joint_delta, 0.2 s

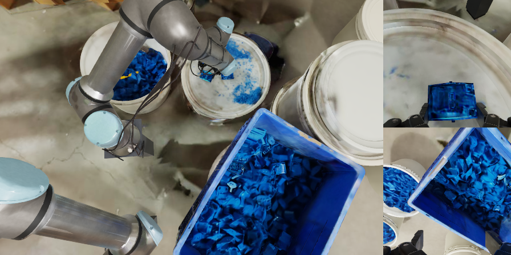R joints 46 -127 111 -95 -70 -42, 374 -277 930, 49 1 -87, -3 100 0, 87. L joints 121 -38 98 -130 -98 -29, 414 584 321, -21 -28 -93, -87 50 5, 68. Camera 283 71 1434, 2 19 -98, 100 -8 0

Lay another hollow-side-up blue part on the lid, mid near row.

R500500500500500500501 L500513496490500500465
